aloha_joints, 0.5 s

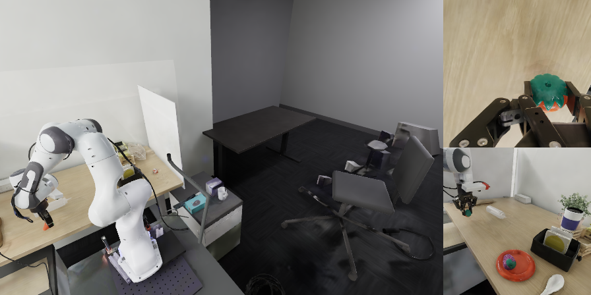R joints 13 24 22 -127 -17 148 -59, 442 321 53, 0 -1 -100, -96 -28 0, 41. Camera -762 91 958, 68 -56 -48, -64 -77 0
[0.232, 0.412, 0.379, -2.222, -0.297, 2.582, -1.038, 0.46]

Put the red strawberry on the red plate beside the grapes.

[0.068, 0.266, 0.408, -2.365, -0.191, 2.597, -1.260, 0.01]
